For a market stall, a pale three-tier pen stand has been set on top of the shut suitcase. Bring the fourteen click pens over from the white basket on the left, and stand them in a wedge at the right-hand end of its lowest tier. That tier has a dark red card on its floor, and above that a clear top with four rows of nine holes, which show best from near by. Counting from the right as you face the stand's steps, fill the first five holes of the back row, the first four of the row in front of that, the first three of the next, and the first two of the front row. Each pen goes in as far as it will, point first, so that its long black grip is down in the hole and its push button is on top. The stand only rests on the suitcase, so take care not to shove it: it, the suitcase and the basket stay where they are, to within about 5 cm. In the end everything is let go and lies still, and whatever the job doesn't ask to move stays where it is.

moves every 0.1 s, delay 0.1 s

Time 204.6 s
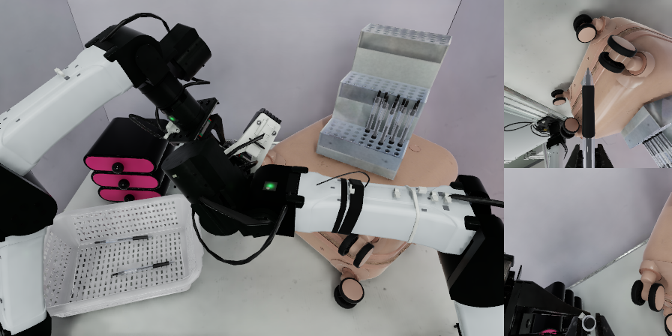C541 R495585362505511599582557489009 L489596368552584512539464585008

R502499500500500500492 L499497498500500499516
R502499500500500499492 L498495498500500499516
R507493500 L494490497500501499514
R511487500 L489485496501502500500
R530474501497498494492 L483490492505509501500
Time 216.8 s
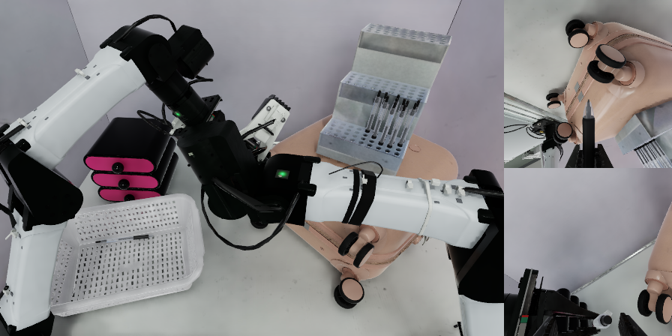C541 R498581365504511599580560490045 L490598375553584510539465585008

R503504501500500496500 L498496499
R502500500 L499497500
R502496499
R502493499
R502492499 L500502501
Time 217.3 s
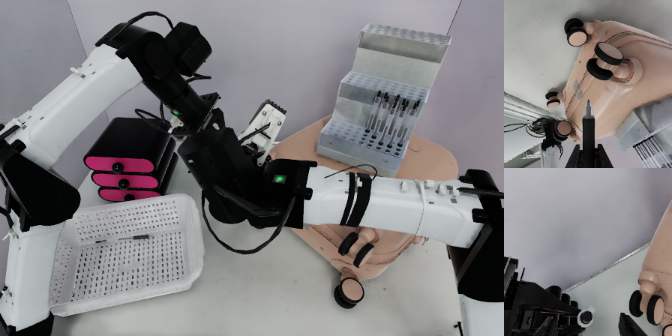C541 R498584366505511599583554490045 L490597375554584511539464585008

R502494499 L500502501
R501497499 L500502501
L500502501
R499502500 L500502501
R499503500
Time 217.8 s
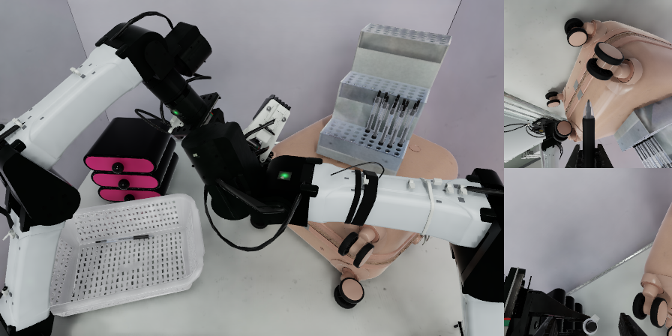C541 R499582366504511599582557490045 L490597375554584511539464585008

R499503500
R499502500
R499502500
R499502500
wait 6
R499502500500501499460
R499502500500501499460
R500501500500501499470
R500501500500501499491
R500501500500501499492
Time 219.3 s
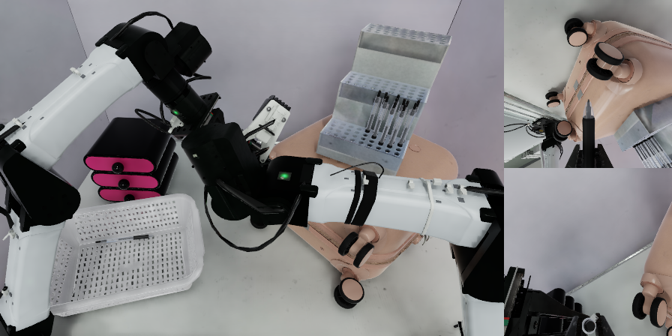C541 R499582366504511599582557490009 L490597375554584511539464585008

R500501500500501499492
hold
hold
hold
hold
L498499500500500500516
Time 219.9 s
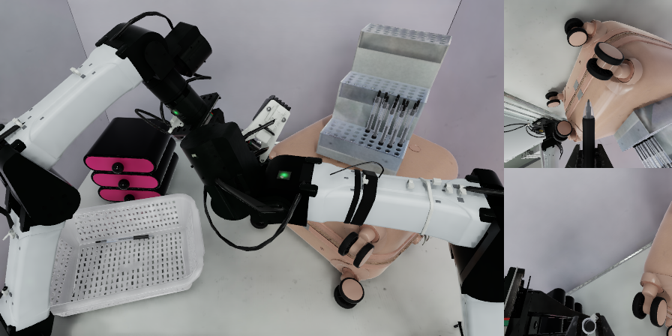C541 R499582366505511599582557490009 L490597375554584511539464585008

L497496500500500500516
R504496500 L492492499500501500514
R509489500 L488487498501501500500
R528475499497498496492 L483491497505506503500
R546463497495496492492 L479500495509511506500
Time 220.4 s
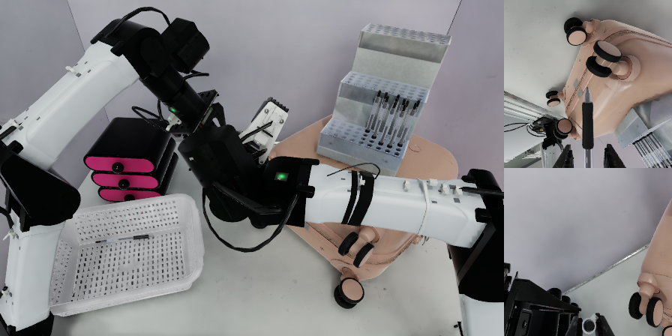C541 R499583366506511599584554489009 L489595374554583512539463584022

R573451496490492486492 L470514493515520512500
R592442495486489482492 L463519490522527514500
R602448493482486477492 L457518492531538516500
R600463492480483473492 L455519495537545518500
R592483490478479471492 L454522499538551520500
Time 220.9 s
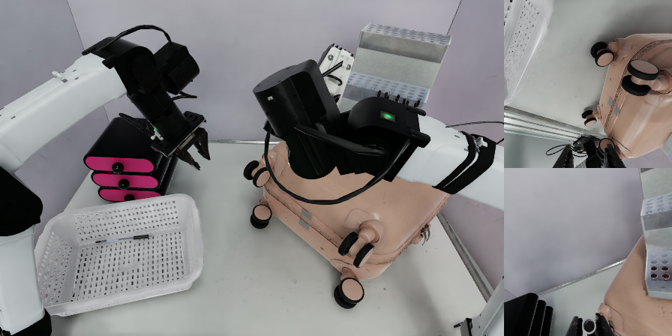C541 R527564365504521598592537488009 L476606369540591510567463565022

R586496490478476471492 L454528501536555523500
R580503488480475475492 L454531503533557526500
R575506486482474479492 L454533503531558529500
R561511487485475484492 L454533502527560530500
R548514491487475487492 L453532502524560531500
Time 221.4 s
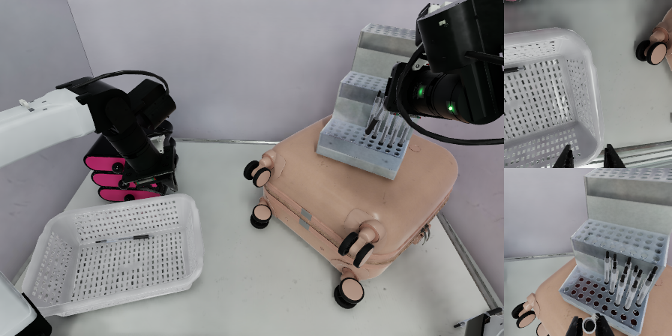C541 R570557364499543590600506498009 L456623363521596520598481492022

R530517501490477491492 L453530503520560532500
R519517511493479494492 L453530502517559533500
R505514517496481498492 L457528502513556532500
R497509521499483501492 L460526503510553530500
R489501521503485504492 L465522504508547527500
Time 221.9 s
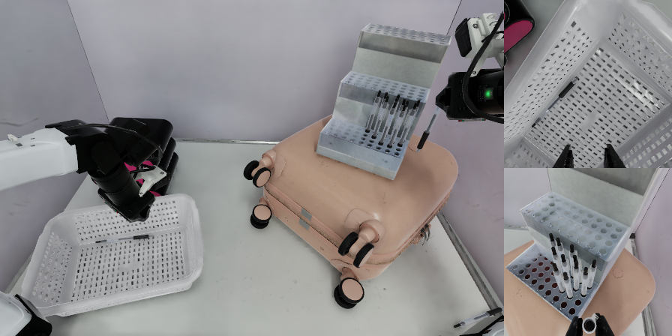C541 R587564366496555583600496507009 L440636360502597526575516436022

R485498523505488505492 L469519505506543525500
R484496519505490505492 L474515505504536521500
R485493515506492505492 L477512505503531519500
R488491510506493505492 L482508505502525515500
R489490507506494505492 L485506504502520512500
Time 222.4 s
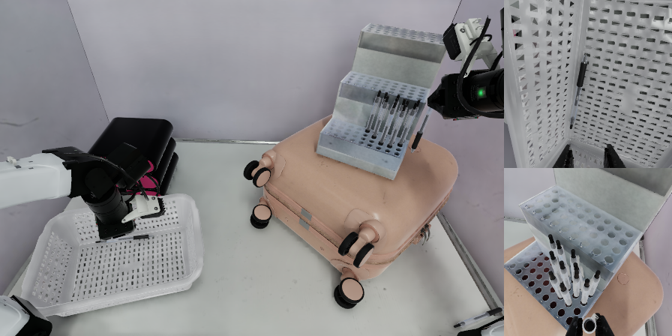C541 R587567371491557581599496514009 L430646358489595530532532411022

R490490506506495505492 L490502505502514508500
R490490506506495505492 L493500505502509506500
R490490506506496505492 L496498505502505503500
R492491505506496504492 L497498504502503502500
R495491504505498503492 L497498503
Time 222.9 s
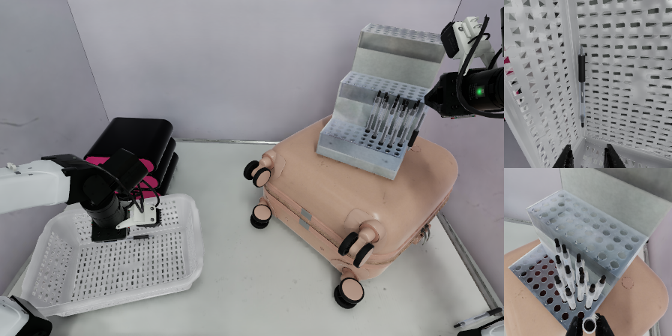C541 R585566373487556582598498517009 L427648359485593533515535408022

R497492502504499503492 L497498502
R500491499503500502492 L497498502
R501494498 L498498502
R502496497 L498499501
R502498498
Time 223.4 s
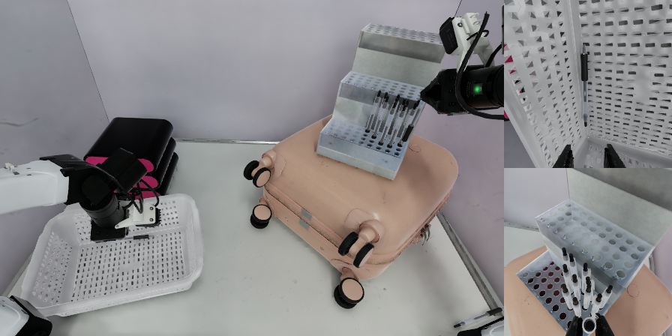C541 R584565374484553584598500519009 L426647359485593534514536408022

R501499499
hold
hold
R500500499 L501505503500500498495
R499501499501500500492 L502511507500500497495
R499504499 L502522513500500496500
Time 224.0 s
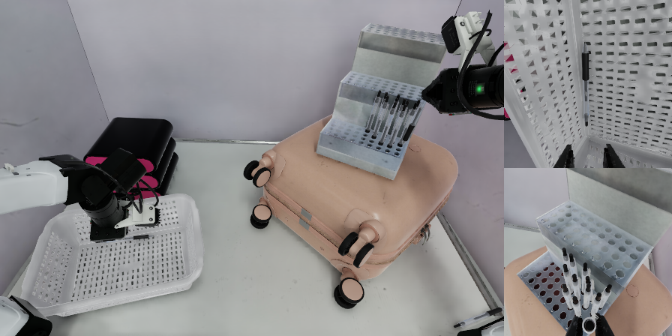C541 R584564373484552584598500519009 L426648360485593534515537408020

R498507499502500500492 L504532517500501495500
R498514500 L505540518499502496500
R498519502 L506542518500503496500
R498521504 L507535518501503496500
R498521505 L507529518502503495500
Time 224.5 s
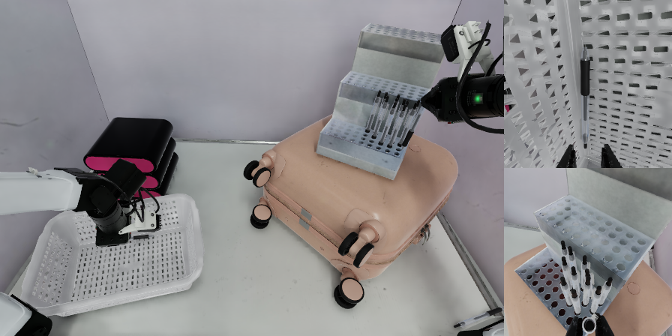C541 R584567372484551585598500519009 L424660364485593533516536408018

R498524505 L507522515502502495500
R498526505 L507518512501502496500
R499525504497501498492 L507515509500502496500
R499523504496501498492 L507514507499502497500
R499518505495501497492 L506514505499501497500
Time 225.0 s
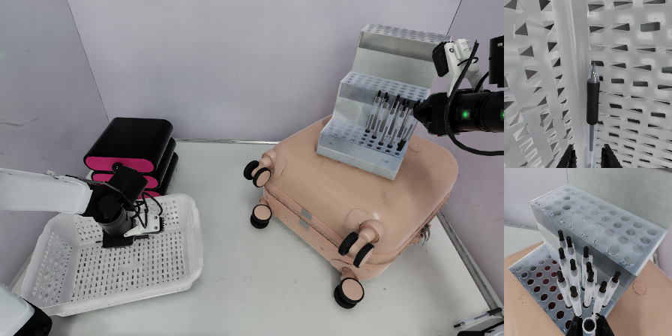C541 R583574374483551585598500519009 L424666369486592536516538409018

R499518506493501497492 L505515503498501497500
R499517507492501497492 L505514502498501497500
R499516506491501497492 L504513501498501497500
R500510503494501498492 L505510500498502498500
R500504500496500499492 L505509500498502498500
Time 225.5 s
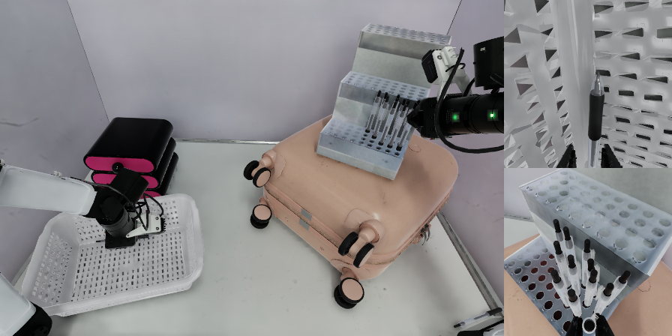C541 R583578376484556582598500519009 L423669370487592537516539409018

R500503499 L505508499498501498500
R500503499 L505507498497501498500
R500503500 L505507498497501498500
R500503500 L505507498497501498500
R499503500 L504506498498501498500
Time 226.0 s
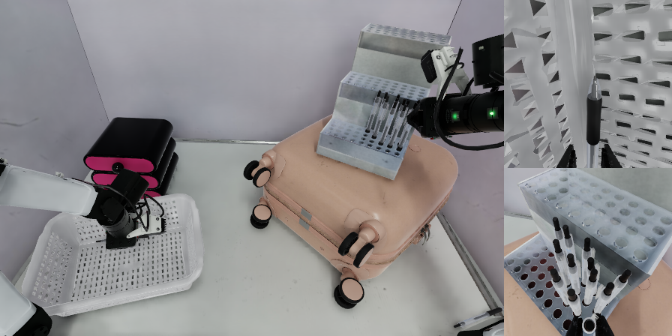C541 R583578375485557581598500519009 L424670370487592537515538409018

R500503500 L504504499
L504504498
L504504498498501498500
L503504498
R500501500500500500514 L503503498498500498482
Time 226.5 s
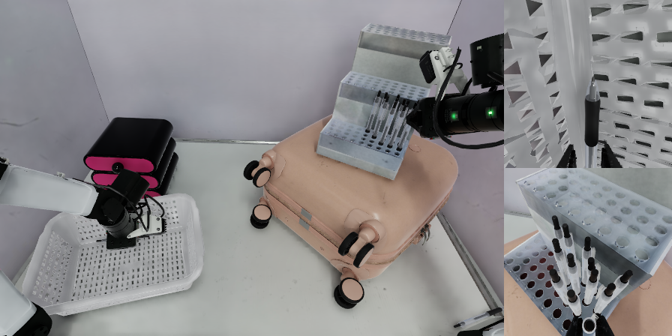C541 R583579375485558580598499519009 L424670371487592537515539409018

R500501500500500500508 L503502498498501498482
R500499497500500500507 L502502496497501499492
R501497495 L502502496497500499493
R502492488 L502496495497501499493
R503486482 L503490494497501499493
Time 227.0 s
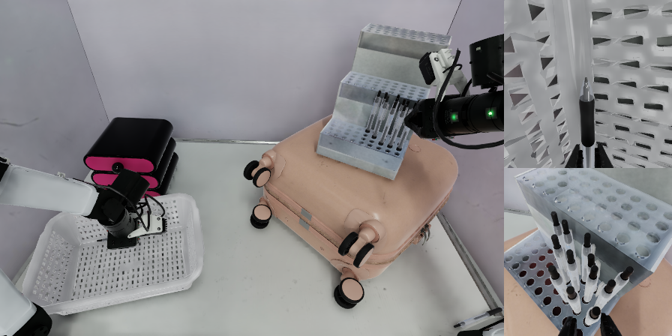C541 R583580375485559579598499519017 L424670371488592537516539409008

R501481478502501501500 L503474491
R499478476502502502500 L504459488
R488483478502505503500 L504442489
R478490481501508505500 L507432491
R463498485500513507529 L512430489501494496493
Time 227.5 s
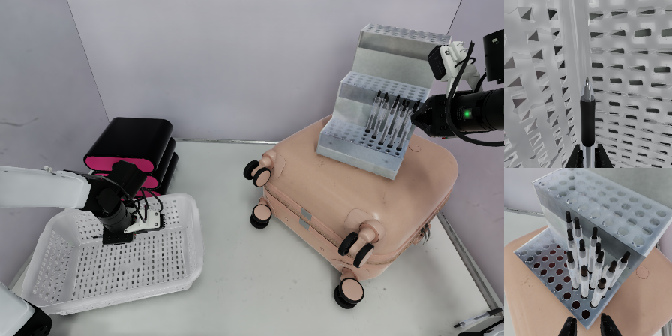C541 R580575368484559579598501520017 L425661369490593535515536408008

R455501488500518509529 L515432485499489493493
R448502492502523511519 L521435484497479485493
R446504494504526513500 L527436485496471478493
R448503495507528515500 L534442486492460469493
R449499495511528516500 L539446487489452462493
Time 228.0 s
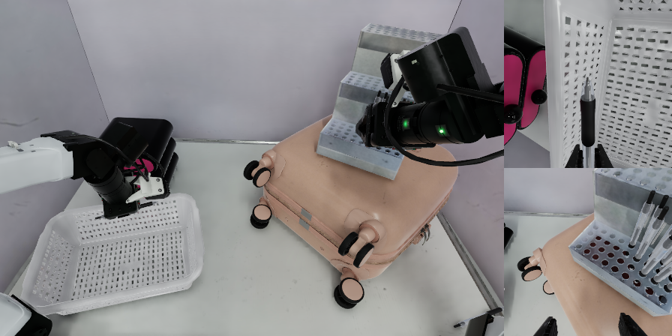C541 R555577362485559579599511510045 L435637369500594535534533412008

R449496494514526518500 L543454489484446458493
R448494494516524520500 L546462491478443456493
R447494493517522521500 L549466492472443456493
R445491494519520522500 L550465493469443456493
R446490495519517522500 L551462494464444458493
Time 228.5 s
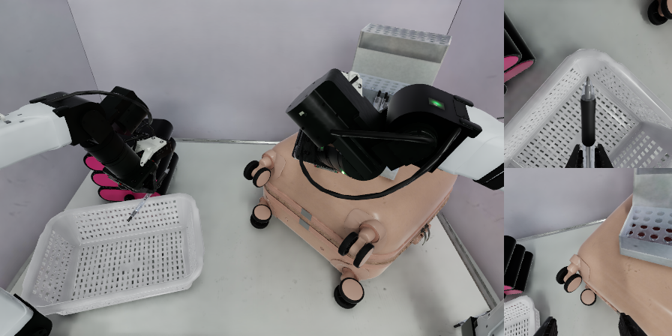C541 R529581358492549587596528492045 L450622369527593526585489448008

R449490494518514521500 L552460495461445459493
R457489495517512519500 L552458496456448462493
R462487495516510517500 L552458496452450464493
R469487495513508514500 L550458495450455468493
R474488495511507511500 L548459493449460471493
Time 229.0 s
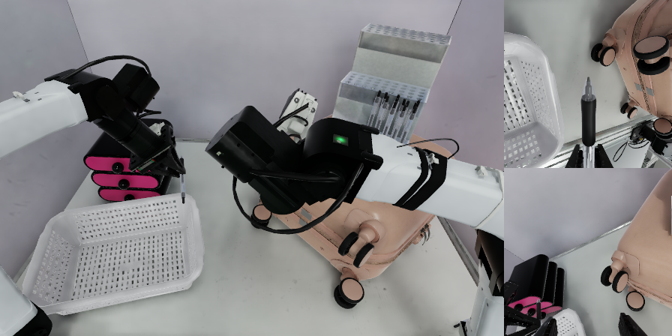C541 R507582356493535594587548489045 L468612371556582512580443520008

R481489495509506507500 L544461491451466475493
R486492495507505504500 L541463491453471478493
R494493495506504501500 L536465491457476482493
R499494496505504500500 L533466492461480485493
R503495496505504498500 L528469492467485488493
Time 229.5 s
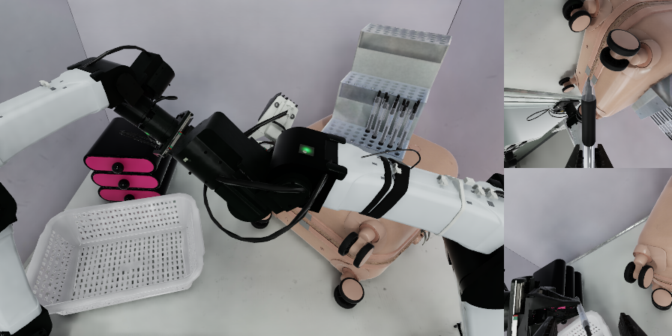C541 R499581356492529595582557489045 L483603372575566496544455578008

R504495496505503498500 L525471491472488490493
R504498498504503497500 L519475491478492492493
R503500500504503497500 L516477491483494494493
R503502508503502497500 L512480492489497495493
R502505515503502497500 L509483492493498497493
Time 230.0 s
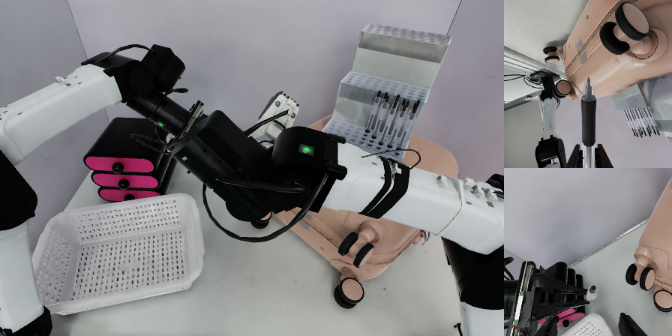C541 R499580356493528596581558489045 L490598372580559490531473591008

R502507521503502496500 L506485491495500497493
R503505525502502497500 L504486491497500498493
R503502524 L504487491498501498493
R501502520 L503488491
R499505512500498497500 L503488491
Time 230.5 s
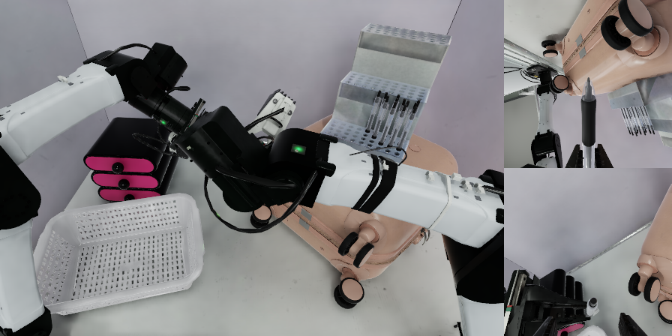C541 R499581363496525597580558488045 L491597372581558489529476593008

R498506507500498497500 L503490492
R498506503500498497500 L501493494
R500503502500498497500 L499496497
R501503502500499497500 L499497499
R502503501499499497500 L499497500
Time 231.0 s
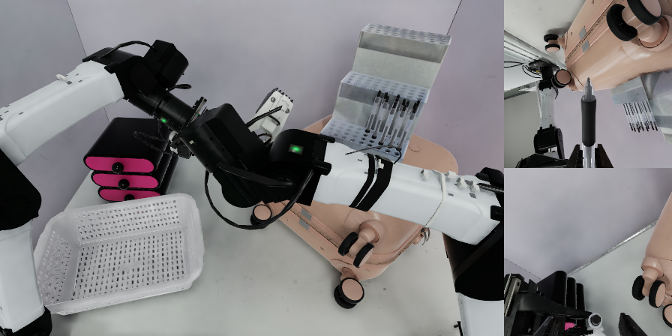C541 R498582365495525597581558489045 L492595370581557487530478593008

R502501501 L499497500
R503499501 L499498500
R502499500 L499498500
R502499500 L499498500
R502498499
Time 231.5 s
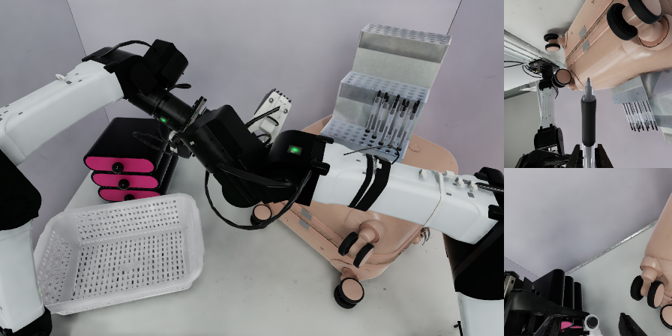C541 R498583365495525597582556489045 L492595370581557487530478593008

R502498499
R502498499 L499498500
R502498499
R501497499
R501497499
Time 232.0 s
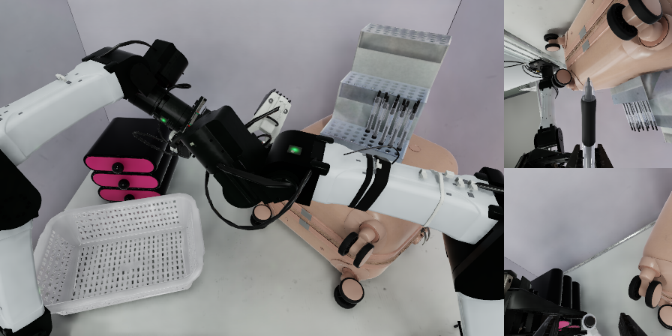C541 R498583365495526596583555489045 L492595370581557487530478593008

R501497500
R501497500
R500497500
R501497500
R501497500
R500497500
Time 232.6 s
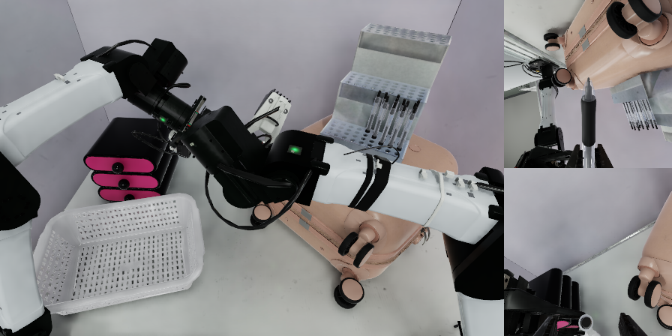C541 R498583365495526596583555489045 L492594369581557487530477593008

R500498500
hold
hold
hold
R499500500500500501460
R499500500500500501460
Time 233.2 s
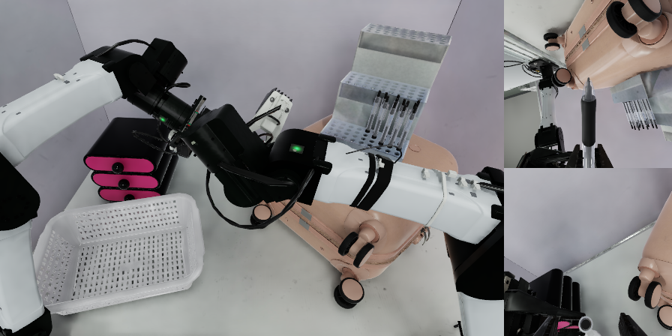C541 R499583365495526596583555489038 L492594369581557488530477593008

R499500500500500501470
R500500500500500500492
R500500500500500500492
R500500500500500500492
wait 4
L498499501500500500516
L495497501500500500516
R505494500 L491494501500500500514
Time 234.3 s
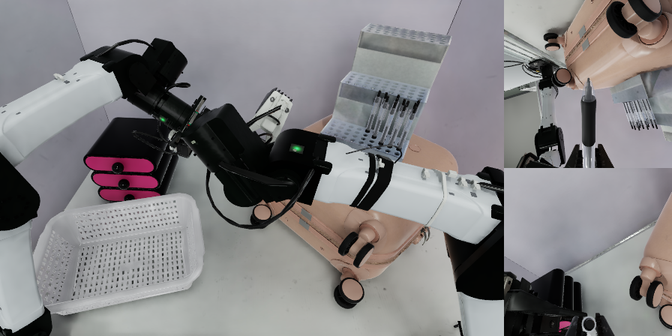C541 R498583365495526596582556489009 L492594369581557488530477593015

R509489499 L486490501
R529476498498498494492 L481490505500499500500
R548465497496497489492 L478492507500498500500
R572456495493493481492 L471498514499494500500
R587455494491490474492 L466500520499492500500
